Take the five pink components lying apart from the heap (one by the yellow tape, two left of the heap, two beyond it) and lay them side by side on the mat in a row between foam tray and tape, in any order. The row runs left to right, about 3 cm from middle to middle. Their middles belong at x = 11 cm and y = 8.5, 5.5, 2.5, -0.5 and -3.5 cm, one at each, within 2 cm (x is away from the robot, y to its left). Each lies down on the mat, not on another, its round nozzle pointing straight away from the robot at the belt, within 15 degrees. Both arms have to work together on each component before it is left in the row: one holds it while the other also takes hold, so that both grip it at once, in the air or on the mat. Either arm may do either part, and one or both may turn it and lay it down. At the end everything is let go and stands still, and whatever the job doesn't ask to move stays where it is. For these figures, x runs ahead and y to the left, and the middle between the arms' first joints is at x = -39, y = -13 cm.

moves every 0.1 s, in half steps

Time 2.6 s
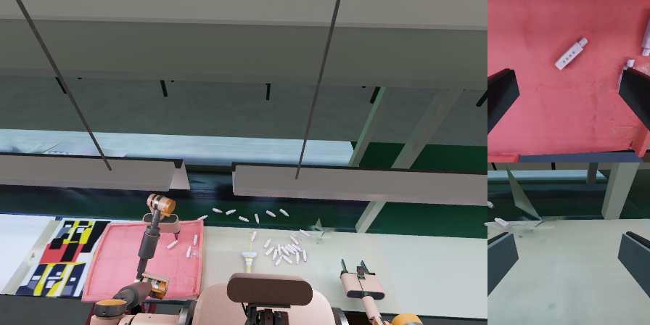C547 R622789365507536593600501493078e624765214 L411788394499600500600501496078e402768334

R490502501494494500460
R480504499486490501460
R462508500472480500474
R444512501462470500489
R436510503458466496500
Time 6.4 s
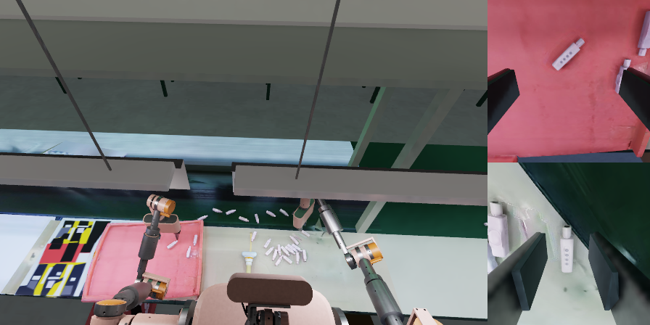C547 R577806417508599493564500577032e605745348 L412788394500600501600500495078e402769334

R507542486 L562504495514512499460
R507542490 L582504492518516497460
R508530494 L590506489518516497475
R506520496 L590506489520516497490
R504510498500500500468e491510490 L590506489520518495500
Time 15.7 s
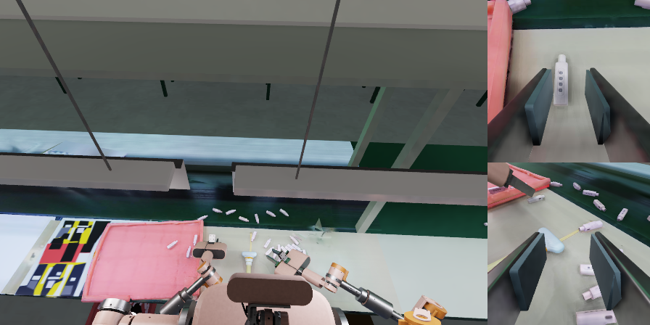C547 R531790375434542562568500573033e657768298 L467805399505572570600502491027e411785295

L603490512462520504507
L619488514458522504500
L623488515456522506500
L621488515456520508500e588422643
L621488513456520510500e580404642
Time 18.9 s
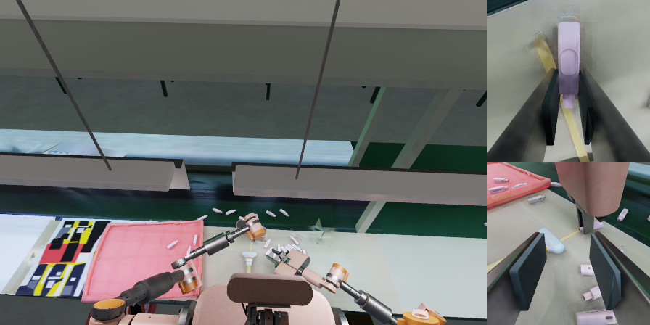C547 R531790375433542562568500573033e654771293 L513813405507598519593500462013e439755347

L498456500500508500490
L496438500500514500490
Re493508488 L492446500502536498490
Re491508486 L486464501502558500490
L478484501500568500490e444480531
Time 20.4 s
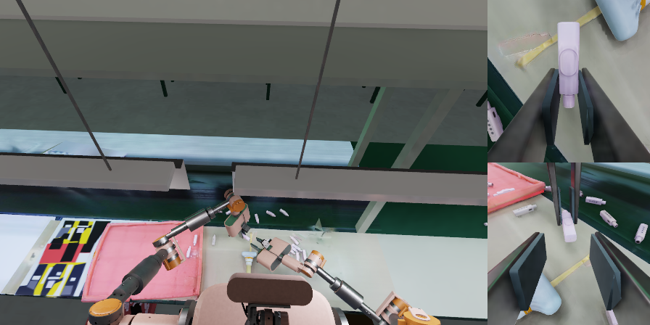C547 R513794392434542562569500573033e633777304 L500801403517598488439500421013e423740362

R469506526 L490500501498532500490
R485502511 L496498500500516500490
R496500502
hold
hold
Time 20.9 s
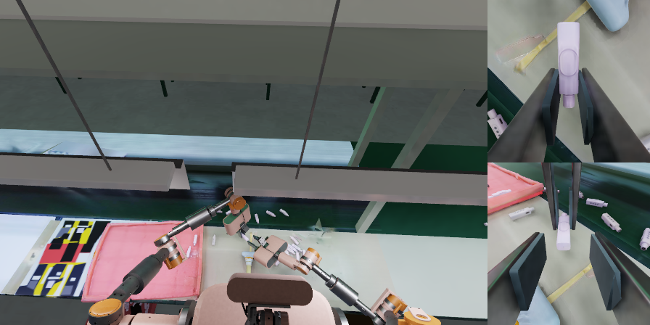C547 R510795395434542563569500572033e630777306 L499801403516598486431501427013e424739363

hold
hold
hold
hold
R492504502
R486508507
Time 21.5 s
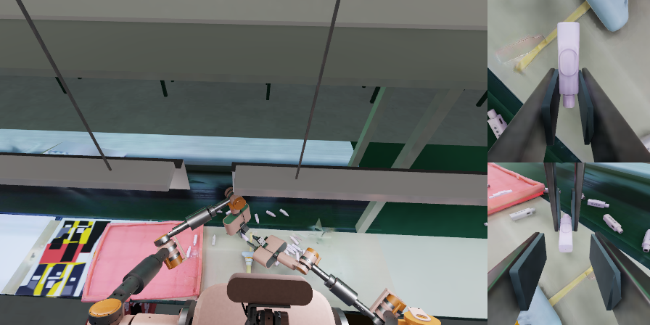C547 R509795395434541562569500573033e629777306 L499801403516598486431501427013e424739363

R477514515
R469520522
R475514519
R483510513 Le510506495
R492504506500498500467 Le510506495
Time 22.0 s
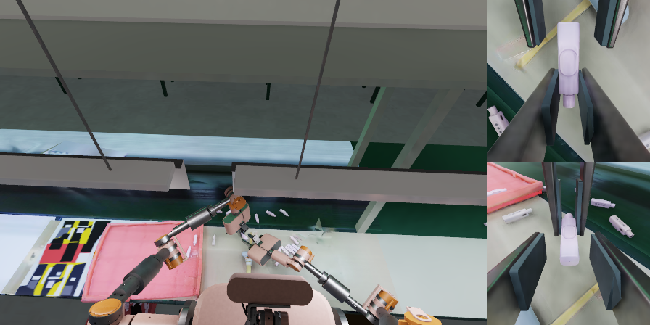C547 R504799399434542562569500573023e623777309 L499801403515598486431500427013e424739362

R498502502500498498467
R500500502500500500487e491506490
R500500500500500500488e491508486
R500500500500500500488
hold
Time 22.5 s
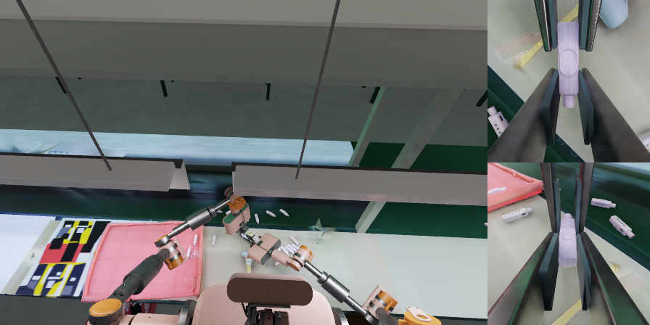C547 R504799400434542562568500573013e623777309 L499801403515598486431501427013e424739362

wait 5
R500500498500500500519
R500500500500500500519
R500500500500500500508
hold
hold
hold
R510494491
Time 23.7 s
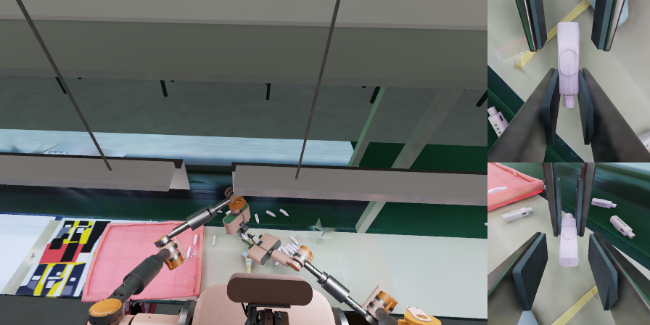C547 R504799400434542562568499573031e623778309 L499801403515598486431500427013e424739362

R519488481
R527488479498500498500 L496500500498504500490
R533488480 L494500500
R546496496487504487500 L474500503500522500490
R557508509475506473500 L456500502500542500490
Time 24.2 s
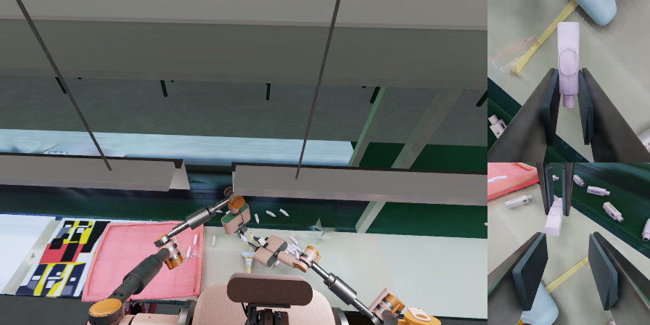C547 R513798395438552559569500572031e627776309 L496801402514598483421501438013e423739363

R571506522466506466500 L436500505500554502490
R584508528462508460500 L426500506500566502490e476492505
R590506529460508460500e477452585 L422508506500566502490e476500501
R588508527460508460500e468448582 L424514506500564500490
R586508527458510460500 L438528505500550502490
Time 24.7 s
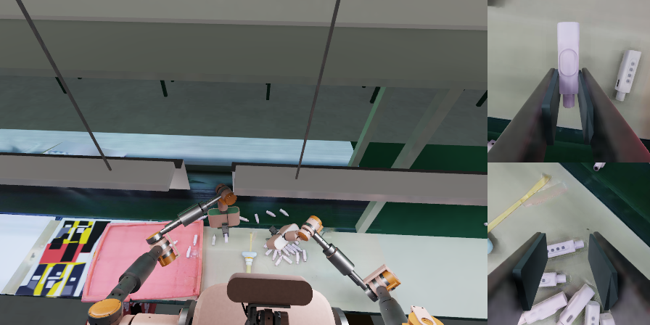C547 R536802401468588536575500566031e623764329 L477803404502598479400501494013e417737364

R588508527456508460500 L454540502500534502490
R588508525456508462500 L472544502500518502490e503530484
R588508527456510462500e443438563 L488546501e513536479
R577506524460508468500e437444552 L492534498
R563506517465508474500 L492520498
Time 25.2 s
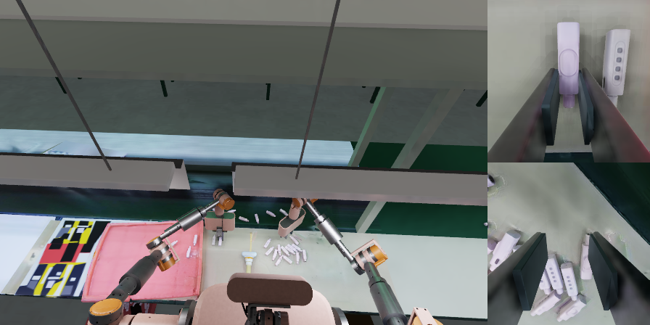C547 R559805406501600498579500561031e611749346 L472812404499598479400500506013e416742361

R539504510477506483500 L494510500
R516500507490504493500 L498504500
R506500502 Le506510494
Re492506496 Le506510494
Re492508494
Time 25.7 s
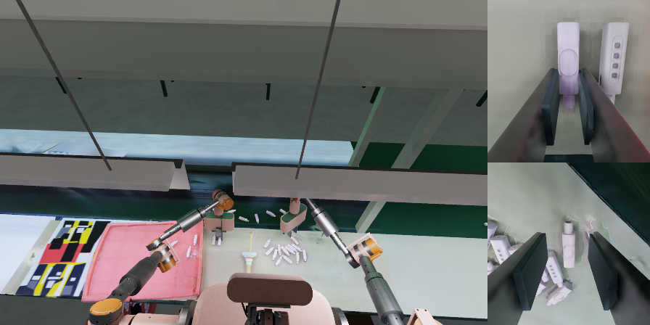C547 R563805407507599491581500559031e607744349 L471814405499598479400500506013e416743361

hold
hold
hold
R502506500502498498500 L500500500500500498514
R504510500 L500500500500500498506
R506522496
